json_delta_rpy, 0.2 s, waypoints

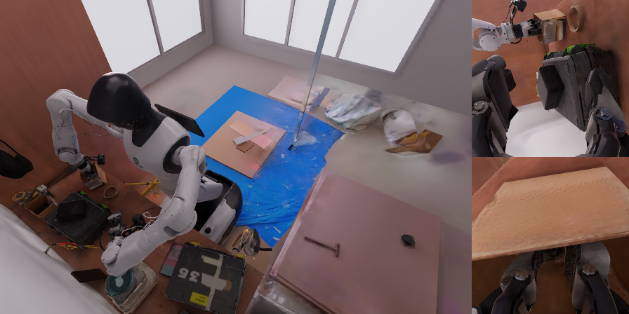R 208 -475 65, -13 10 -99, 60 80 0, 19. L 351 39 248, -55 -76 -35, 13 33 -93, 65. Camera 473 769 1278, -55 -34 -76, -53 85 0

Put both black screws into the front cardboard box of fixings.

{"right": {"position": {"x": 2.4, "y": -1.2, "z": 40.5}, "rotation": {"roll": -0.2, "pitch": -0.3, "yaw": -0.1}}, "left": {"position": {"x": -0.1, "y": 0.1, "z": -0.1}, "rotation": {"roll": 0.0, "pitch": 0.0, "yaw": 0.1}, "grip": 0.55}}
